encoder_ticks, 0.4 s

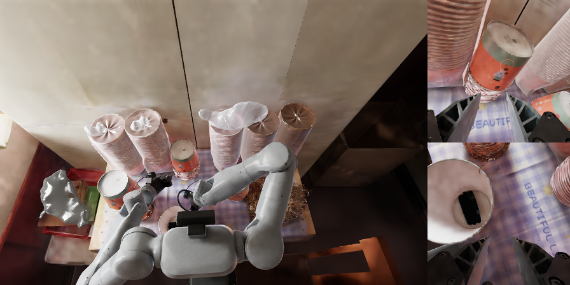R joints 21 -68 -34 -132 127 30 -34, 233 44 191, 11 29 -95, 93 -36 0, 27. L joints 119 -46 -98 -138 -82 40 27, 374 165 231, 73 -39 -57, -16 -90 41, 34. Camera -92 -45 1283, 53 -2 -85, -6 -100 -1
2288,1276,1658,551,3495,2388,1661,27,3396,1521,933,474,1109,2504,2357,34

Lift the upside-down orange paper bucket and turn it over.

2322,1605,1507,500,3395,2306,1676,26,3396,1521,933,474,1109,2504,2357,34
